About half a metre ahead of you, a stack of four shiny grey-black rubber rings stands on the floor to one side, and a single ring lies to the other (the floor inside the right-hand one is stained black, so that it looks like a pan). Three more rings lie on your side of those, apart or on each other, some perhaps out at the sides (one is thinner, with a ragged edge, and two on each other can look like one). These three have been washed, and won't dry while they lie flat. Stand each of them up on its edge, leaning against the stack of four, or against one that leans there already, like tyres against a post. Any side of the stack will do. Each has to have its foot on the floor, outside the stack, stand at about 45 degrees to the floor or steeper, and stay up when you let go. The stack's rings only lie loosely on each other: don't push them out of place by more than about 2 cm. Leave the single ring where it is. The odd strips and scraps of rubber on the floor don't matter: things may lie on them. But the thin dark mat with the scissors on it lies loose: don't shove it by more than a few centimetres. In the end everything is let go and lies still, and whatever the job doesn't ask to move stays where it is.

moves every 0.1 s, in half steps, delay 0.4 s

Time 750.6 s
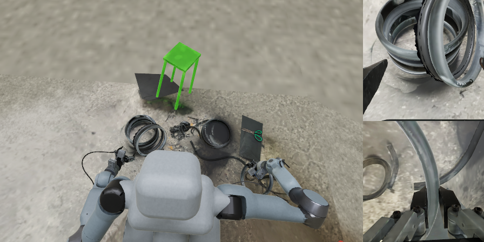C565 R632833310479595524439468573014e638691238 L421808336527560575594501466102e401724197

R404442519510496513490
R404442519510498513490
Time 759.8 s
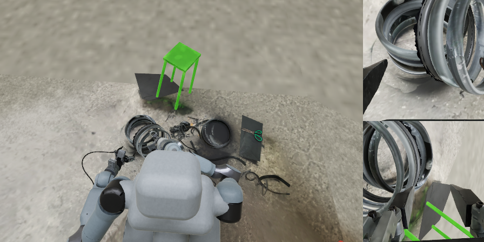C565 R458782354446560559460420545047e578758277 L421808336527560575594501466102e401724197

hold
hold
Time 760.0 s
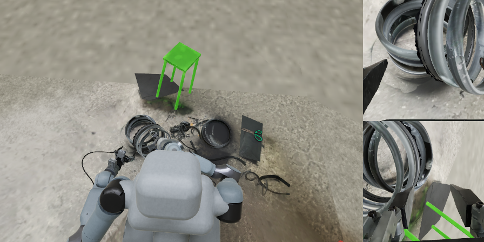C565 R459782354446560559460420545047e578758277 L421808336527560575594501466102e401724197

hold
hold
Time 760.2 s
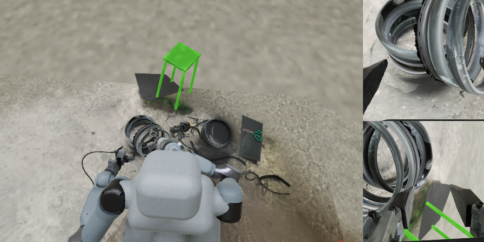C565 R458782354446560559460420545047e578758277 L421808336527560575594501466102e401724197

hold
